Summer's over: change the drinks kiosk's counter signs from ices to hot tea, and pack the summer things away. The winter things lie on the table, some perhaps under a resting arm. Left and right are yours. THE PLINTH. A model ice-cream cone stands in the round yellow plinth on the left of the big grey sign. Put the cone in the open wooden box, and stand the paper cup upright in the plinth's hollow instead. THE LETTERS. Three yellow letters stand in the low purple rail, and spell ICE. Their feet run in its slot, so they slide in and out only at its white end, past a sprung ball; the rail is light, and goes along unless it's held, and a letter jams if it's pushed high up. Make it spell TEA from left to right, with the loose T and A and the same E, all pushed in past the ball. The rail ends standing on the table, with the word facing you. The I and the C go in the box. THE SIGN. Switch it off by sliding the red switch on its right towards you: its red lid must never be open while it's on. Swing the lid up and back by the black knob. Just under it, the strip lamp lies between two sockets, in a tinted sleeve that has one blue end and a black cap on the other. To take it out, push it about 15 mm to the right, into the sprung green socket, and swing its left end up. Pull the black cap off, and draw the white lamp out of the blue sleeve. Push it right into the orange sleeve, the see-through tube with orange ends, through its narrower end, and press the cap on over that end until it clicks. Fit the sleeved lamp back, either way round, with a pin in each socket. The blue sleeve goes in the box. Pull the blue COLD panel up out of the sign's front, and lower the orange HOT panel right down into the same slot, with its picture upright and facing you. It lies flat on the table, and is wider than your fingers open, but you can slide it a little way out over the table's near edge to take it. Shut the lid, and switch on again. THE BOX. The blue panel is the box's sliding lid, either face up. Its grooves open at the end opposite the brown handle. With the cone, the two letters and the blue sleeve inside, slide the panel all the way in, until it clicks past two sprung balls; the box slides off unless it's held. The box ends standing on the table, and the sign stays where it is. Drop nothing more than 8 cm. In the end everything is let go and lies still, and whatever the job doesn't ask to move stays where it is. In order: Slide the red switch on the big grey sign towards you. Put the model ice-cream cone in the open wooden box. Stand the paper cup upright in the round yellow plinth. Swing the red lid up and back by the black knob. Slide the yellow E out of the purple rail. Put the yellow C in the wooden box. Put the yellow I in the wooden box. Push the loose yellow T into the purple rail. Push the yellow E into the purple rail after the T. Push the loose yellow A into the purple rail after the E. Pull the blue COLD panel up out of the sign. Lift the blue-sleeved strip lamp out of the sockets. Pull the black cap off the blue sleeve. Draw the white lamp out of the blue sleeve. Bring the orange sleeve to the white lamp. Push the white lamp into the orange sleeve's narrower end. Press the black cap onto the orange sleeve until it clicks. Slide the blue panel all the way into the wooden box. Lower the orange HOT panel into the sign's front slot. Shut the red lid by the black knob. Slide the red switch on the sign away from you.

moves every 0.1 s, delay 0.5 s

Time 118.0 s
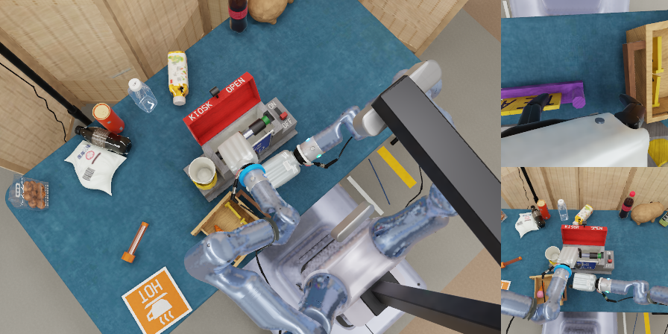C577 R519798304494599492422490439095e596707344 L501775325540584536436498576029e482695251

L497496502
L497496502
L497496502
L497497501
L497498501
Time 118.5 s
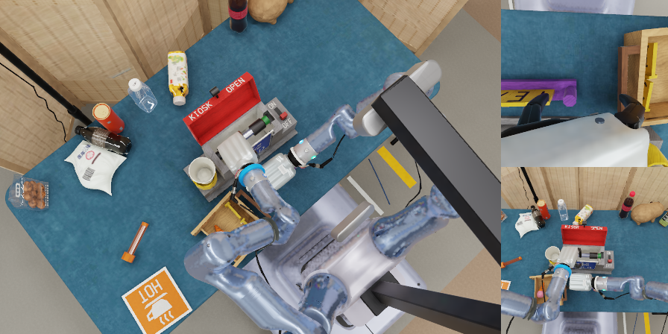C577 R517798301495600495427493432095e591705342 L500775325540585536435498576029e482695251

L498498501
hold
hold
hold
hold
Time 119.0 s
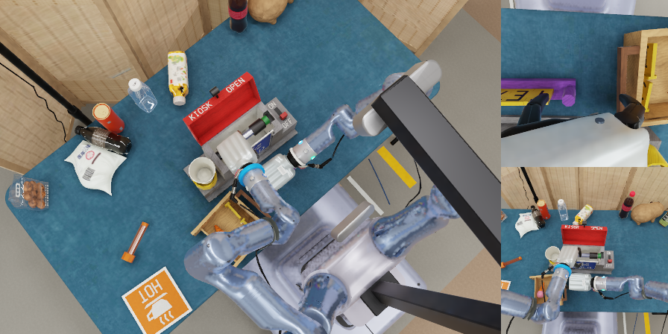C577 R517798301495600495427493432095e590705342 L500774326539585537435497576029e482695251

R502511502 L504508505
R504522505 L509515509
R505527504 L510520506
R503524502 L504519502
R501522500 L500519500
R501522500 L499519499
R498514495 L500514499
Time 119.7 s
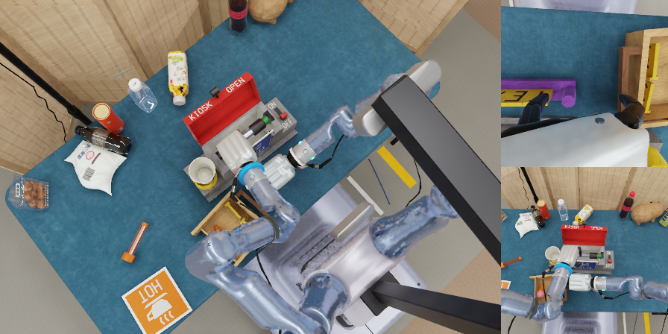C577 R517800302495600496428493431095e590707342 L500775327538584537435496576029e483697251

R495506492 L500508499
R494501495 L499503500500500501473
R496499498 L499502499500500501473
R498499501
R498499500
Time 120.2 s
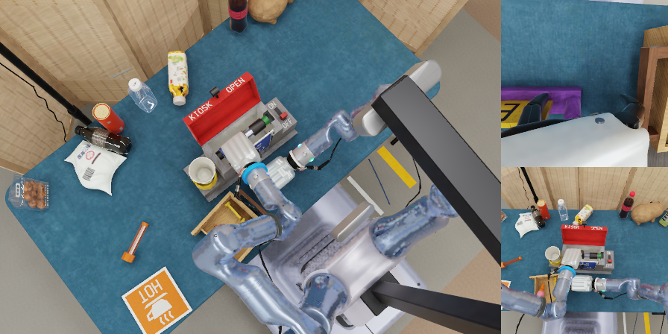C577 R518812303495600496428494431095e589717340 L502784328539584537435496576029e485704255

R498499500
R498499500
R498499500 L499487500
R498499500 L499474500
L499463501
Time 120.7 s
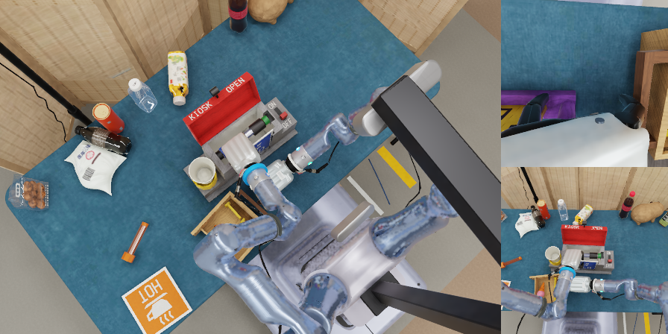C577 R517813301496600496428494431095e588718340 L502785328538585537435496576003e485705255

L500461501
L500462502
L500462502
L501462502
L502465501
L502477501
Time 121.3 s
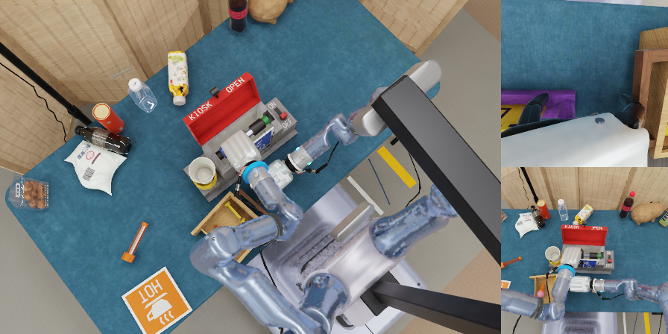C577 R517813301495600495427493431095e588718340 L502776328538585536435497576003e484698253

L502482501
L502482501
L503481502
L503484501
L502487501
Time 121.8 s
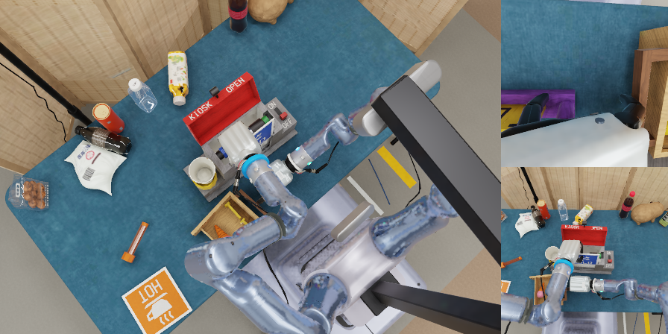C577 R517813301495600495427493432095e588718340 L501759328537585537435496576003e484685248

L502489501
L502490501
L502490502
L502490502
L502491501
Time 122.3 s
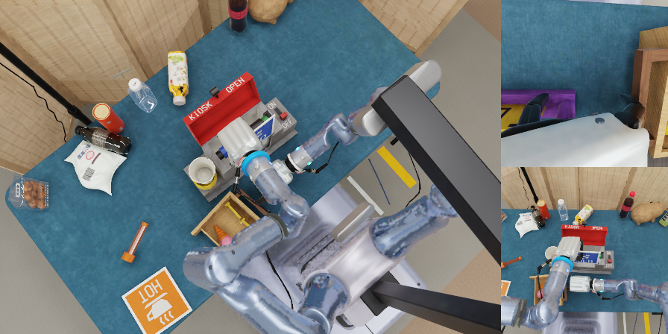C577 R517813301495600495427493432096e588718340 L501751328538585537435496576003e485679245

L502494501
L502497501
L503498501
L503498501
L502498501
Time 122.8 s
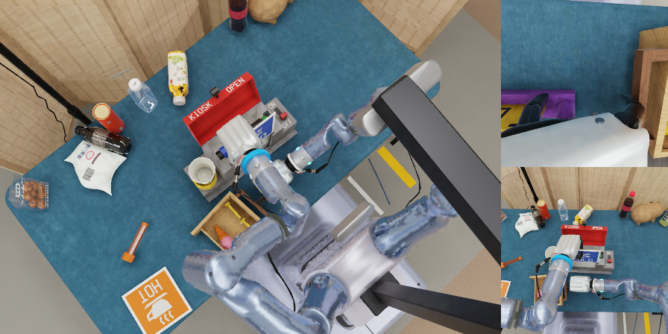C577 R517813301495600495427493432096e588718340 L501747328538585537435496576003e485677243

hold
L501498501
L501498501
hold
hold
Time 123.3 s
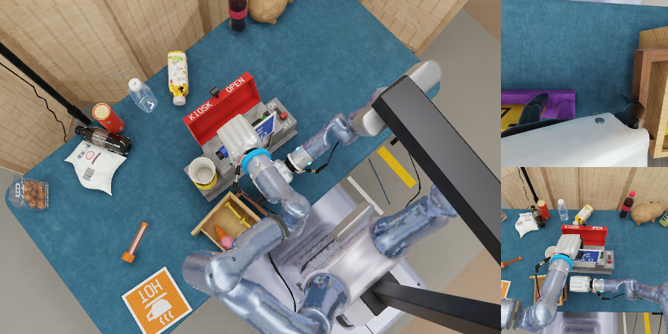C577 R517813301495600495427493432096e588718340 L502746328538585537435496576003e484676242

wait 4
L492499490499496493500
L484498480497491486500
L477501474496489484500
L479503474496490484500
L478506473496489484500
L477507474496488484500
L477511473496489485500
L476511474496488485500
L485508483497492490500
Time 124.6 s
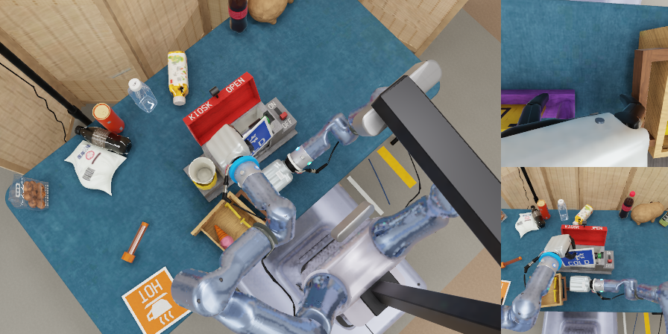C577 R517813301495600495427493432096e588718340 L496746321549578539428511568003e480674233

L486508484498492491500
L483511479498491488500
L482510481498492491500
L484510483498492491500
L483513479498491488500
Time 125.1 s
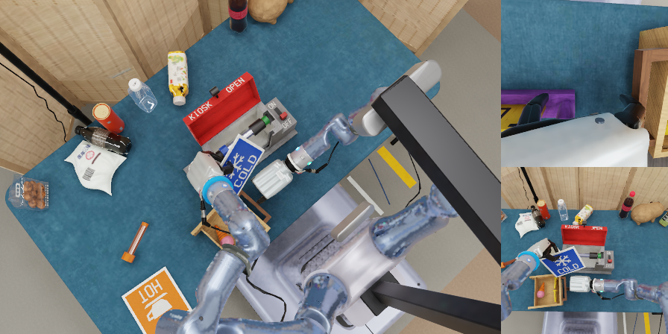C577 R517813301495600495427493432096e588718340 L485750308559567544422535552003e475673217

L483512481498491490500
L484512481498491491500
L483515478498490489500
L483514479498490491500
L484513479499491491500
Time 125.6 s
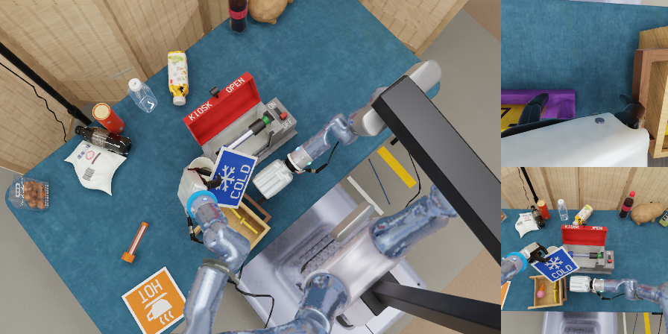C577 R517813301495600495427493432096e588718340 L478755299564559550423549541003e473674209

L483515476499490489500
L483515478498490490500
L486514479499490490500
L486516476499489489500
L486516476499490490500
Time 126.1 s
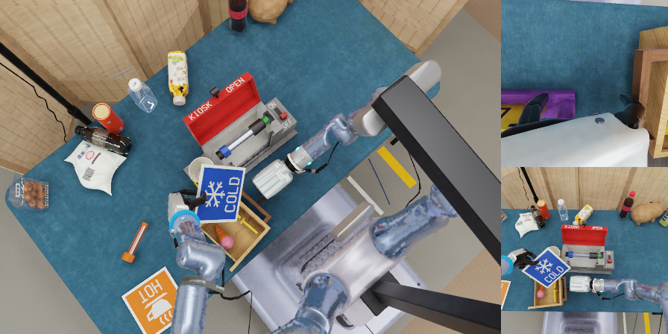C577 R517813301495600495427493432096e588718340 L469761289565550558427563528003e472676200

L487515477499491490500
L486516475500490489500
L487516476499490490500
L489516476499489490500
L489517474500489489500
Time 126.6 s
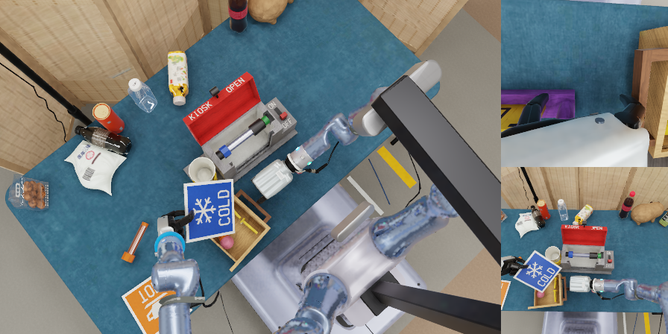C577 R517813301495600495427493432096e588718340 L461768277562541567435575515003e471680192

L490516474499490490500
L491516475500490490500
L491516473501490489500
L492517473500490490500
L494516475500490490500
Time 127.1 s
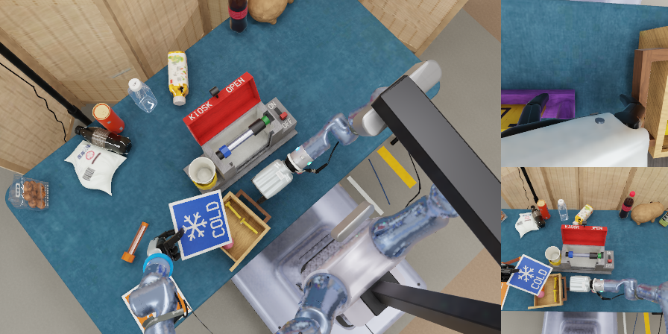C577 R517813301495600495427493432096e588718340 L454775265556531576447584505003e471687185

L494517473501489489500
L495516474500490490500
L497516474500490490500
L497517473501489489500
L498517473501490490500
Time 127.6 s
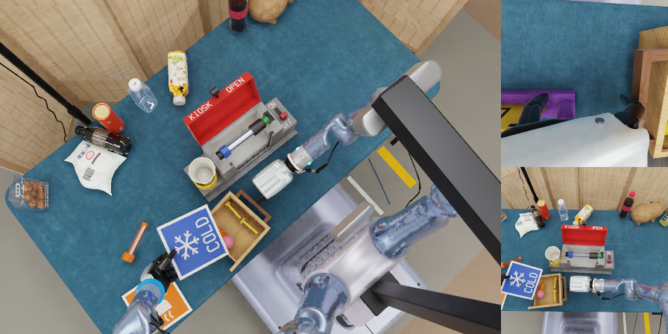C577 R517813301495600495427493432096e588718340 L448783252547523585461592497003e471696177

L500516475501490491500
L501517474502489490500
L502518474501490491500
L503516480501492492500
L504514486502494494500
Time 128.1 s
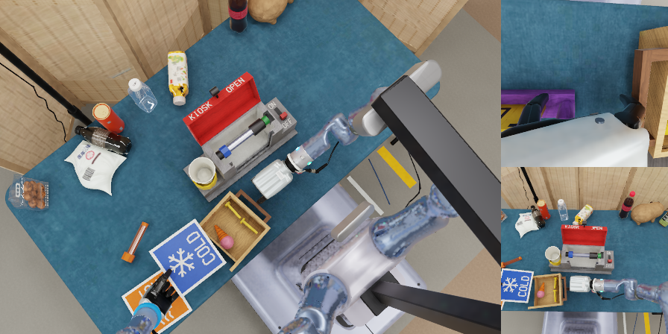C577 R517813301495600495427493432096e588718340 L445791238535516592477597492003e473705172

L505513489501495495500
L505511491501495495500
L503506495501497497500
L504506499
L504507503
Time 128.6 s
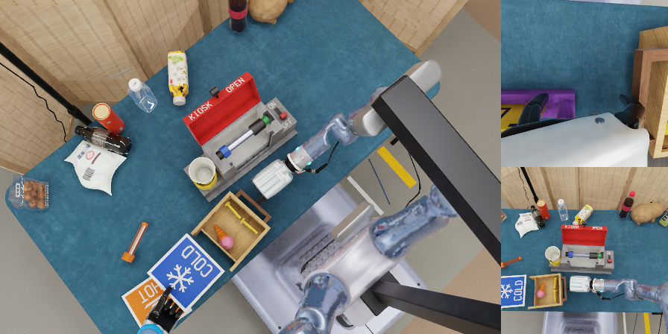C577 R517813301495600495427493432096e588718340 L444799226522510597491599492003e475713169

L505508503
L505508502
L505508502
L505509502
L504506501
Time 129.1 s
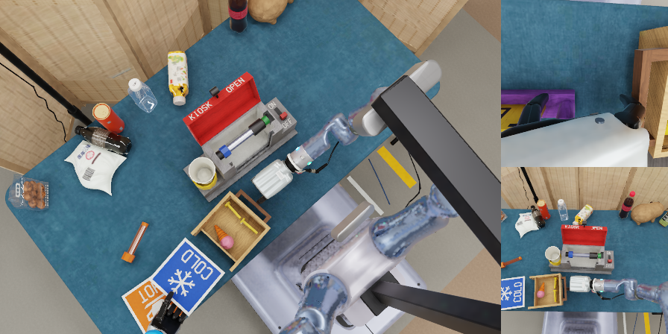C577 R517813301495600495427493432096e588718340 L445803223517508598496600492003e476718169

L503503500
L502501500
L502501500
L502501499
L502501499
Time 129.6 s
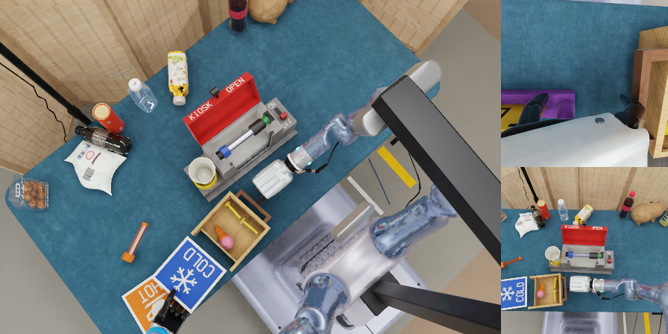C577 R517813301495600495427493432096e588718340 L446806225517508598496600493003e477720169

L502501500
L502501500
L502501500
L502501500
L502501500
L502501499
L502501499
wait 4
L502501502500502499500
L503501503500504499500
L504500505500503500500
L505499506
L504499505
L502497502
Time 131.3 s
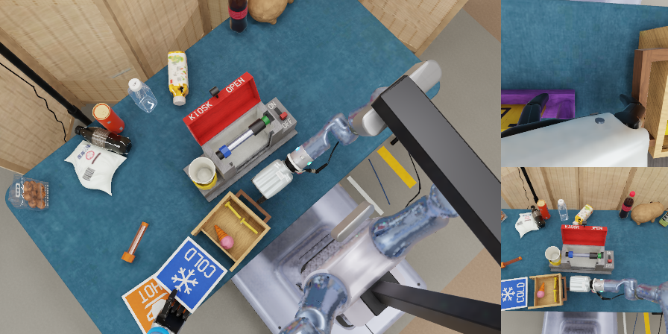C577 R517813301495600495427493432096e588718340 L447807225517508598497600492003e477720169

L501495501
L501495501
L501497503
L502498505
L503498506
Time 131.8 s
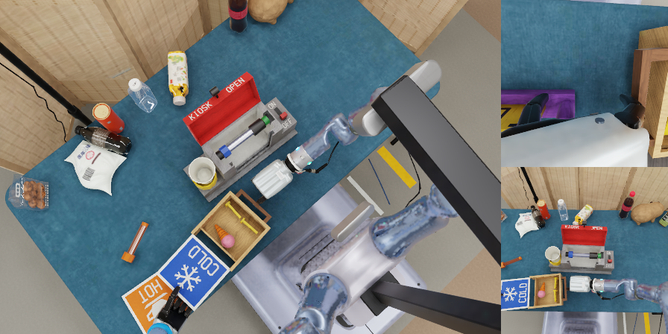C577 R517813301495600495427493432096e588718340 L449807227520508598497600493003e476720169

L504498505
L505499506
L506500507
L504500505
L503500504
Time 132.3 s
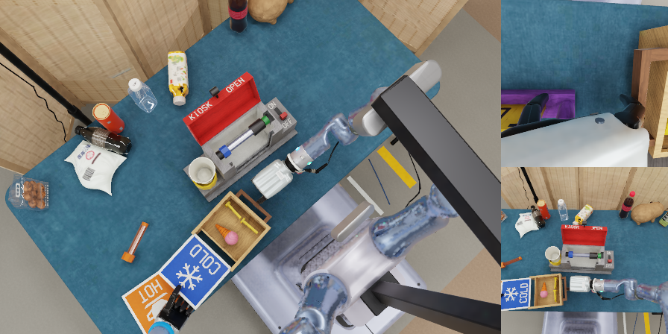C577 R517813301495600495427493432096e588718340 L450806228520508598497600492003e477719169

L504500504500500499500
L503500503
L504500504
L505501506
L504500505
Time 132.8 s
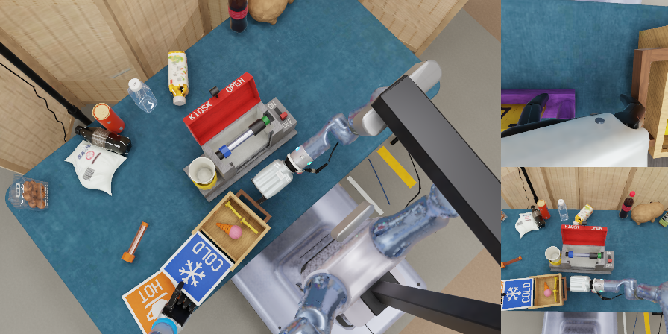C577 R517813301495600495427493432096e588718340 L452806230520508598496600493003e477718168

L504501504501500499500
L505501504
L504501504
L502500502
hold
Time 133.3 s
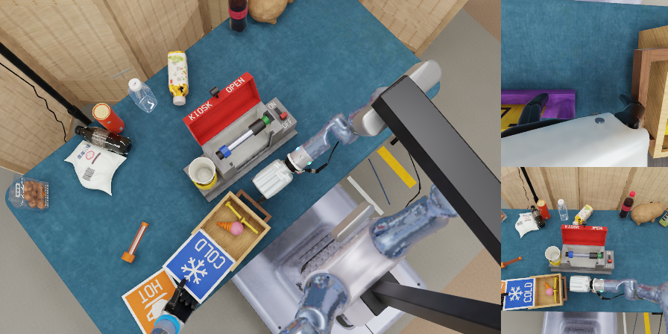C577 R517813301495600495427493432096e588718340 L454807232520508598497600492003e477719168

hold
hold
hold
R502487502499500500500 L501499501500501500514
R503474504 L501499501500501500508
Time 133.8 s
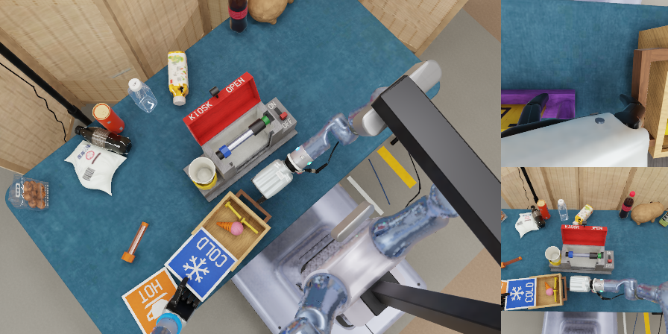C577 R517813301495600495427493432096e588717340 L455807233520507598498600493003e477719168

R502470508499503501500
R503471510499505501500 L499499500500500500506
R505475512497508500496 L489499489500500500510
R504476514496510501500 L479498478500500500507
R504479515496511501495 L480484481500499501505
R504480516495512500500 L489468491
R504482516495513499494 L493467504498504504505
R504483516495513500500 L495475513495509508505
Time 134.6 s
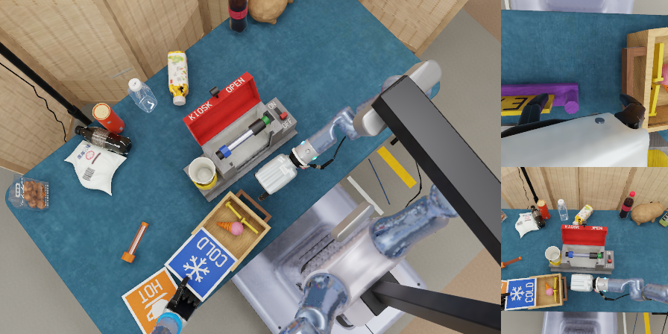C577 R518801302494599492425490435096e593709343 L455807233521507597498600493007e477719168

R505483515495513500494 L498480524495514512505
R505484516495513499495 L498483526494514514505
R504485516495513499493 L500484527495515514506
R504486517496513499500 L502485526495515514505
R504487517495514499494 L504485527495515514506
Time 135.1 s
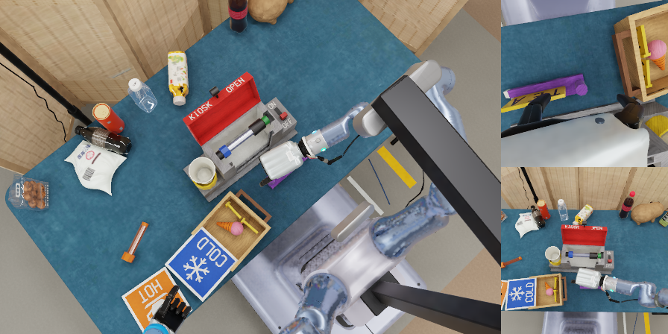C577 R520790309491598485414484452090e603703345 L449797229524510597495600491011e476713168

R504487517495514499500 L506485527496516514505
R504488516494513498494 L507485527496515515506
R503488516494513498500 L508486527496515515505
R503489517496513499494 L510486527497516514506
R503490517495513499500 L510487527497515514505
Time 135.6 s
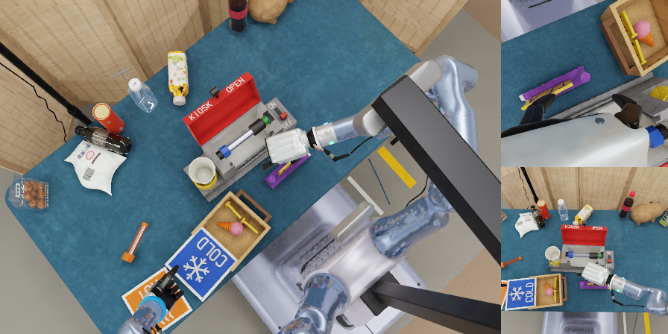C577 R522782316487597479405481473079e613699346 L450789242543525587471595487015e472701174

R502490518495513498495 L512487527497515515506
R501490518495513498500 L513487528498516515506
R500490516495513498500 L514488527498515515506
R501490517496513498500 L513489527498514515505
R501491517496513498500 L515489527497515515506
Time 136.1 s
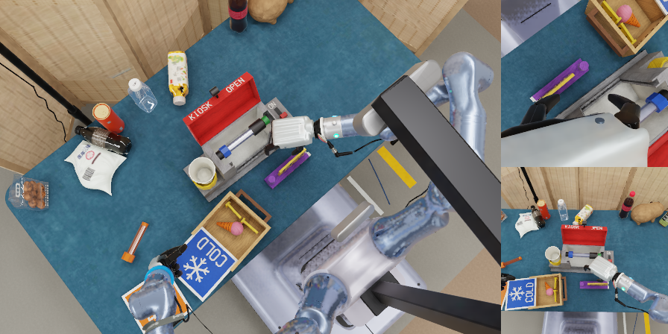C577 R523775323483595474402482497067e619694345 L455782257556543571446584492018e470692183

R501492518496512498500 L515490528497515515506
R501493517496512498500 L517492528498515515506
R501493517496513498500 L517492529498515515505
R500494516496513497500 L517493529498515515506
R500494516496513497500 L517494530499514515505
